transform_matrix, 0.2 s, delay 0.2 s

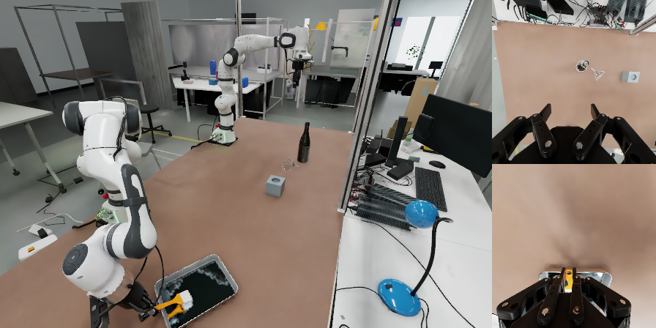R 468 -848 54, 20 29 -94, -86 51 -2, 19. L 546 518 509, 1 -4 -100, 6 -100 4, 87. Camera 929 -1121 858, -36 79 -50, 91 42 0
right matrix: -0.476 -0.857 0.196 0.468 -0.808 0.514 0.286 -0.848 -0.346 -0.022 -0.938 0.054; gripper: 0.019
left matrix: 0.998 0.063 0.010 0.546 0.063 -0.997 -0.042 0.518 0.007 0.043 -0.999 0.509; gripper: 0.087

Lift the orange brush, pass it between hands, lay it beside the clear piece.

right matrix: -0.448 -0.876 0.181 0.463 -0.815 0.483 0.321 -0.783 -0.368 -0.004 -0.930 0.147; gripper: 0.000
left matrix: 0.997 0.079 0.011 0.545 0.079 -0.996 -0.042 0.512 0.008 0.043 -0.999 0.507
